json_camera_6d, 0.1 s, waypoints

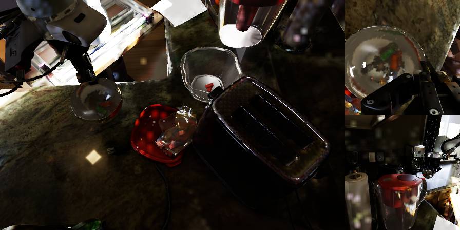R -201 -88 554, 0 47 88, -32 -84 44, 4. Camera 568, 0 -46 -89
{"arm": {"position": [-0.201, -0.088, 0.554], "rotation": [-0.948, 0.284, -0.146, -0.319, -0.837, 0.445], "gripper": 0.004}}

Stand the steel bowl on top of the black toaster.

{"arm": {"position": [-0.168, -0.093, 0.522], "rotation": [-0.948, 0.282, -0.147, -0.318, -0.842, 0.435], "gripper": 0.000}}
